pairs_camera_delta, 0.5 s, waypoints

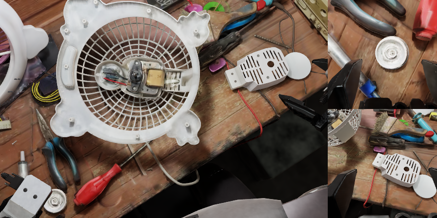R 228 -47 652, -58 -42 70, 71 -68 19, 81. L -217 178 720, 24 -12 96, 83 54 -14, 67. Camera 782, 0 -23 -97

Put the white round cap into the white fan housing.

L: position x=+8 y=-2 z=+32 rotation rx=+0.1 ry=-0.1 rz=-0.1 grip=-1
